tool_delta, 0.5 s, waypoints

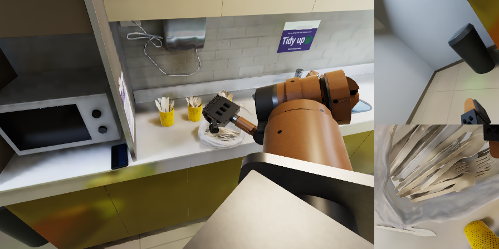R 128 617 809, -3 95 31, 13 31 -94, 27, tips -97 -80 143, -87 -104 148, -64 -121 144, -37 -90 43, -19 -109 34. L -735 930 -43, -83 41 39, 45 8 89, 151, tips -95 46 167, -183 208 116, -160 232 110, -37 91 43, -18 109 35. Base. Head -45 38. Camera 687, -1 61 79, 100 1 0

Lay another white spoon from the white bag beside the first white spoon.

R490533529491505500499t500500500m500500500r500500501l500500500 L500500500500500500500t501500500m500500500r500500500l500500500 B500500500 E500500
